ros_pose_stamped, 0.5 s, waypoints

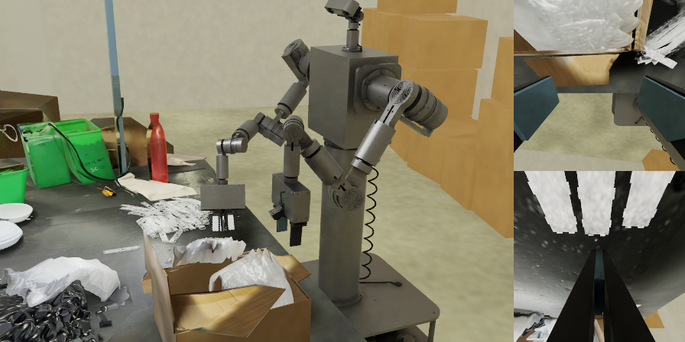R 448 -25 23, 10 33 -94, -96 29 0, 0. L 396 412 194, 3 1 -100, 0 -100 -1, 82. Camera 949 1674 876, -32 -88 -34, -94 34 0
right_pose: {position: {x: 0.4480, y: -0.0248, z: 0.0228}, orientation: {x: -0.587, y: 0.790, z: 0.105, w: 0.142}}
right_gripper: {position: 0.0000}
left_pose: {position: {x: 0.3956, y: 0.4118, z: 0.1945}, orientation: {x: -1.000, y: 0.002, z: -0.013, w: 0.004}}
left_gripper: {position: 0.0820}

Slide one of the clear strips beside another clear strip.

right_pose: {position: {x: 0.4451, y: -0.0282, z: 0.0185}, orientation: {x: -0.589, y: 0.788, z: 0.105, w: 0.142}}
